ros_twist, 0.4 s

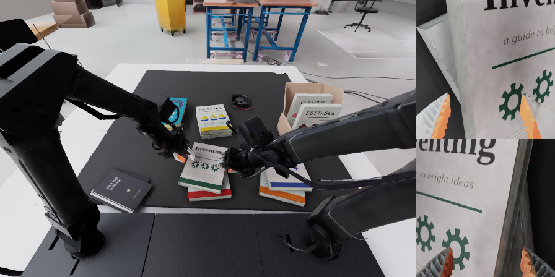R 227 -69 54, 35 50 -79, -4 -84 -54, 42. L 264 63 56, -3 -58 -81, -26 -78 57, 44. Camera -132 -9 539, 72 0 -70, 0 -100 0

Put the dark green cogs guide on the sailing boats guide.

right_twist: {linear: {x: 0.023, y: 0.040, z: 0.014}, angular: {x: 0.04, y: -0.05, z: 0.02}}
right_gripper: {position: 0.042}
left_twist: {linear: {x: 0.006, y: -0.039, z: 0.006}, angular: {x: -0.03, y: -0.04, z: -0.02}}
left_gripper: {position: 0.042}
